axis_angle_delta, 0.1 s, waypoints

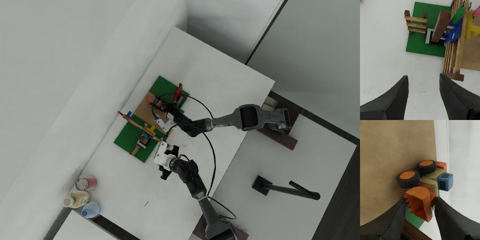R 495 -91 60, 72 -23 -65, 61 -22 76, 36. L 374 132 181, 50 6 -87, 13 -99 1, 39. Camera 291 131 1440, 8 -14 -99, -86 -50 0

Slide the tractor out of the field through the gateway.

right position: -2.2 0.0 -0.2; rotation: -0.24 0.08 0.97 0.7; gripper: 3.4
left position: 0.0 0.0 0.0; rotation: 0.77 -0.42 0.48 0.4; gripper: 4.0
